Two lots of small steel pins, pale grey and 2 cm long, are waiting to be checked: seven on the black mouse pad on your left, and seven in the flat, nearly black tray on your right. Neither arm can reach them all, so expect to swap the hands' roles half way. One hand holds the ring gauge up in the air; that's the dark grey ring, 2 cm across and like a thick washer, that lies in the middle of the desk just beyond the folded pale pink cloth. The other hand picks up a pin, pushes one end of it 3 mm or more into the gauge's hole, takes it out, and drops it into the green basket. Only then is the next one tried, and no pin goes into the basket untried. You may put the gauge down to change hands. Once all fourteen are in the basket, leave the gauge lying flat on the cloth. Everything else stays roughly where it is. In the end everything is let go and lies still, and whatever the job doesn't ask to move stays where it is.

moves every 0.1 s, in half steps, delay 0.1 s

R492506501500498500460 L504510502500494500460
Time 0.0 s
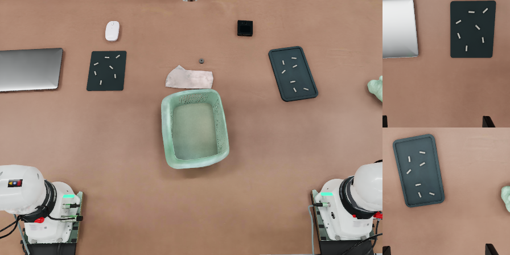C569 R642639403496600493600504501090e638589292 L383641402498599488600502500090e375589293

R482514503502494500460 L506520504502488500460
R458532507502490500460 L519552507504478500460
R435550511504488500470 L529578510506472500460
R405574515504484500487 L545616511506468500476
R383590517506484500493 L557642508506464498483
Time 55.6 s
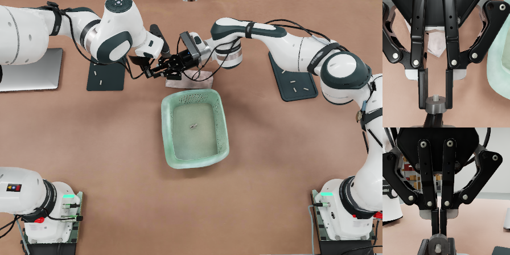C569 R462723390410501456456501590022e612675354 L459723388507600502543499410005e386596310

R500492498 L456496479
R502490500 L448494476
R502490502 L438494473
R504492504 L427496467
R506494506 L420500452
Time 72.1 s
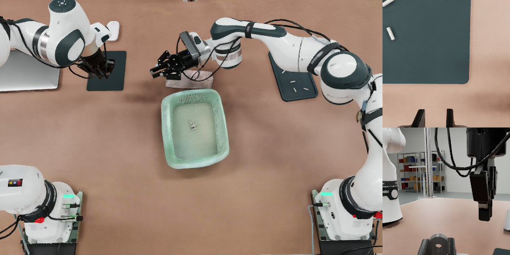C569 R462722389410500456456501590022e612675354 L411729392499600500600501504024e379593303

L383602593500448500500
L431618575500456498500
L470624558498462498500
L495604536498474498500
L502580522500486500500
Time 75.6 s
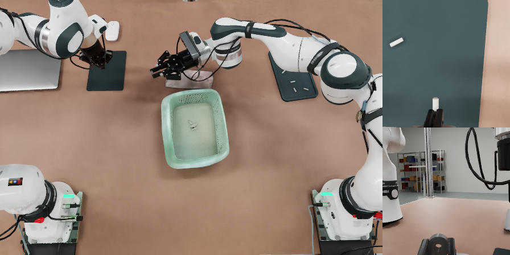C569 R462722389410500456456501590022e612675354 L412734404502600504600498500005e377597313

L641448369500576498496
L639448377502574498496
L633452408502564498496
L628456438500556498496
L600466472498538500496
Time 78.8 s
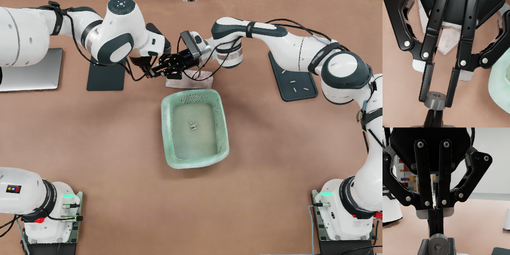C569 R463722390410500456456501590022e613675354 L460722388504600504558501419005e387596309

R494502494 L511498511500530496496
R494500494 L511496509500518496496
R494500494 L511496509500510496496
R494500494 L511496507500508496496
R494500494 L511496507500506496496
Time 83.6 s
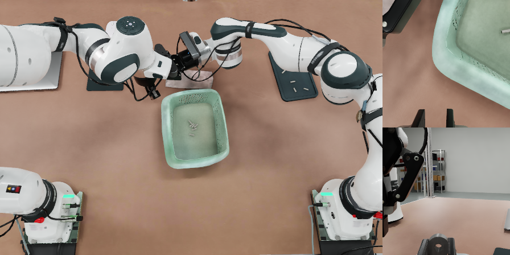C569 R462722389410500456456501590022e612675354 L460723368500600498551499414025e387592299

L307518581
L316520584
L324524589
L331530595
L339538600
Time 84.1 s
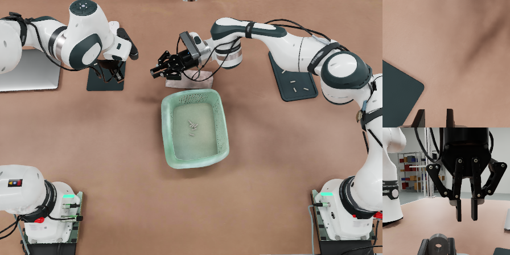C569 R462722389410500456456501590022e612675354 L427725387500600501552501415025e381592300

L346544608498506500500
L352552615496506498500
L356558619496506498500
L378582613496506496500
L400604606496504496500
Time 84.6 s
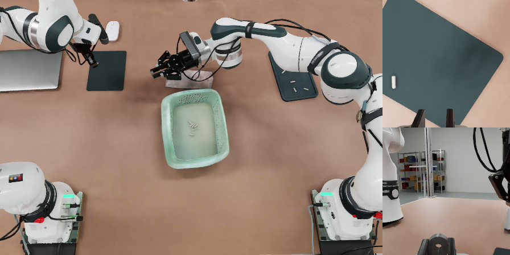C569 R462722389410500456456501590022e612675354 L399731409498600501551502414025e374597313

L442616581498504496500
L474618560498504496500
L495598535498506496500
L500574520
L499544510
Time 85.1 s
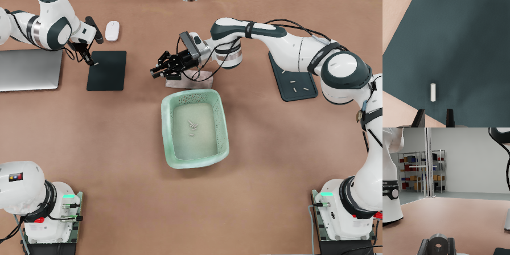C569 R462722389410500456456501590022e612675354 L390751422500600500550500414025e368610331

L494524504
L490512499
L490510497
L488510495
L490512495
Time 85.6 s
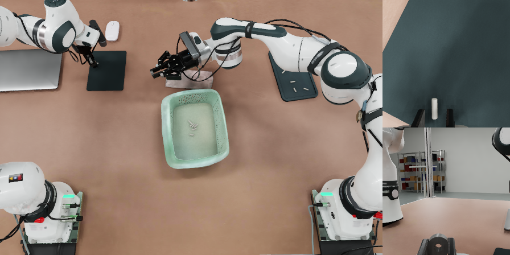C569 R462722389410500456456501590022e612675354 L391757423500600500549499413024e367614335

L490510495
L490508495
L490504495
L490504495
L490504495
L490504495
L492504495
L492504495
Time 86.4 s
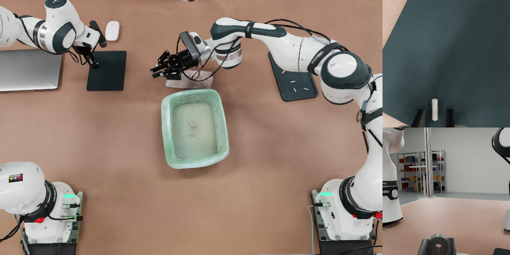C569 R462722389410500456456501590022e612675354 L390757424500600500549500413024e367615335

L493504492
L495504492
L495504492
L495498492
L495494492
L495492492500500500476
L495492492500500500476
L495494492500500500477
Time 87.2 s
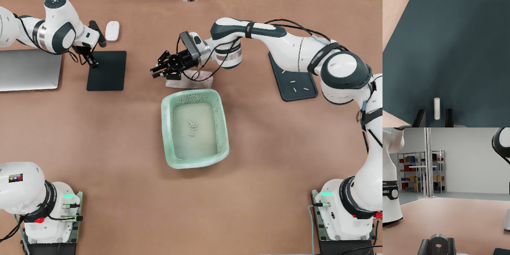C569 R462722389410500456456501590022e612675354 L390757424500600500549500413014e367615335

L497494490500500500494
L497482492
L497470492
L499438488500496500500
L503404486500492500496
L531368462498484498496
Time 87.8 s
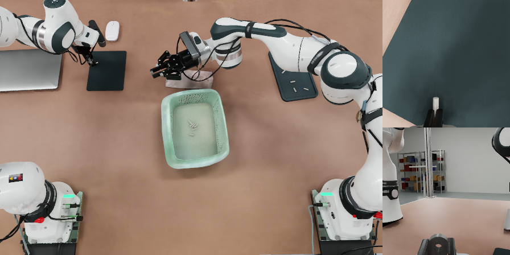C569 R462722389410500456456501590022e612675354 L389756425500600501550501413005e368614334

L563346433496478496496
L603360396496472494496
L627384368496470494496
L639414351496468496496
L643434345496466496496
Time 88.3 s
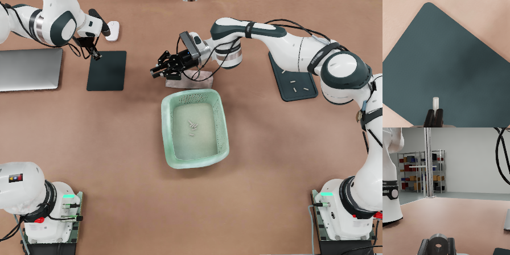C569 R462722389410500456456501590022e612675354 L404737416503600502562500421005e372603322

L643440349498466496496
L642440357500466494496
L640440365502468496496
L639438369504470496496
L637444405504476496496
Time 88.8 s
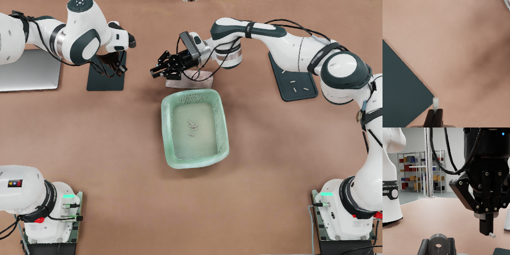C569 R462722389410500456456501590022e612675354 L432730392505600501577497436005e381594307

L634450438504480496496
L609460478502486498496
L589470505500492498496
L562480519
L548490520
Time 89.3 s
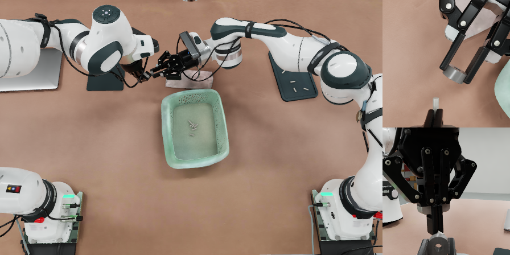C569 R462722389410500456456501590022e612675354 L453723383506600506583498444005e386593301

L539496517492500501496
L537498511492500503496
L537496509494500502496
L537492507
L533490506
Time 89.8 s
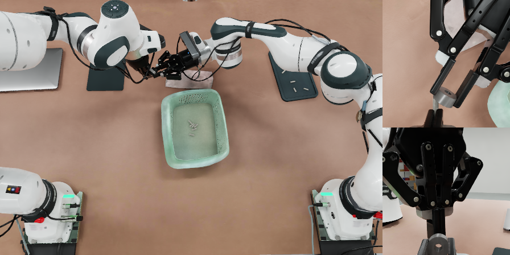C569 R462722390410500456456501590022e612675354 L458723386506600505583497445005e387595306

R498498494 L530488504
R497496492 L530486502
R497496492 L528486502
R497496492 L528486502
R496498494 L528488504
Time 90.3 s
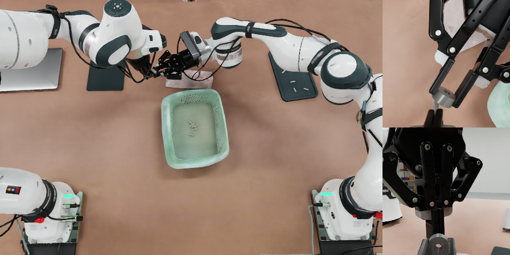C569 R462722390410500456456501590022e612675354 L458723387505600504584498445005e387595307

R496498494 L528490504
R496498494 L528490504
R496498494 L528490504
R496498494 L510490495
R496498494 L493492486
R496498494 L476494478
R498498496 L459494467
L455490465
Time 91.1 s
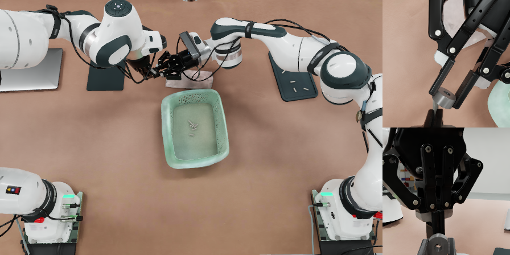C569 R462722389410500456456501590022e612675354 L457724386504600503584498445005e387595307

R502500506 L451484466
R507502510 L462478473
R507502510 L476478480
R507502510 L493478488
R507502510 L506480496
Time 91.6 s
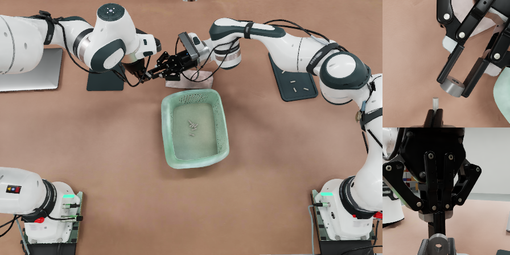C569 R461722388410500456456501590022e612675354 L453724383505600503584497445005e386594304

R504502506 L516482499
L524482502
L531484506
R500502496 L535488507
R500502496 L537492509
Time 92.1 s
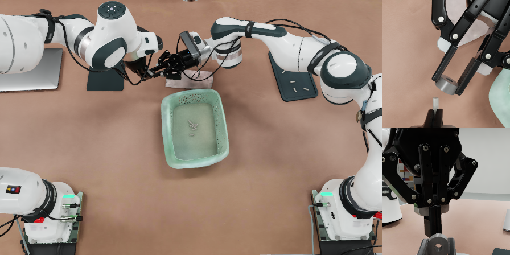C569 R462722390410500456456501590022e612675354 L456722385506600504583497445005e386594304

R500502496 L539496511
R500502496 L529498506
R498502494 L525498506
R495500490 L522496502
R495500492 L516492501
